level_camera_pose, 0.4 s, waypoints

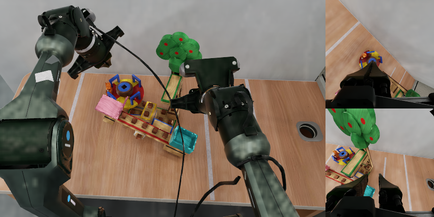R 94 501 389, -7 76 65, 99 0 11, 25. L -154 499 513, 15 89 44, 74 -40 55, 0. Camera 712, 0 81 58, 100 0 0
R524625347493576565599500511025 L461625378515589544574460555000

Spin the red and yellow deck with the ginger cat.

R524628347493577563599500511025 L466634387520592535586466539000
